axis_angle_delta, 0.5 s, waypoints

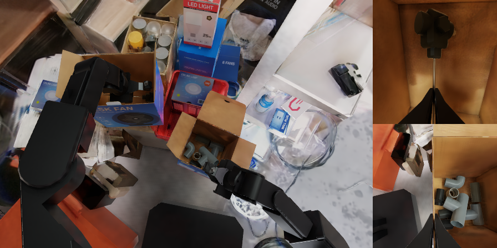R 389 22 306, 15 61 -77, 97 -26 -1, 2. L 615 348 296, 13 -4 -99, -97 -20 -12, 3. Camera 349 86 976, 27 5 -96, 17 -99 0

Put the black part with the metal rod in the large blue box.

right position: -0.1 0.1 0.1; rotation: -0.59 -0.69 0.42 0.2; gripper: 0.0
left position: -0.3 -0.1 -1.1; rotation: 0.84 0.54 -0.07 1.4; gripper: 0.0
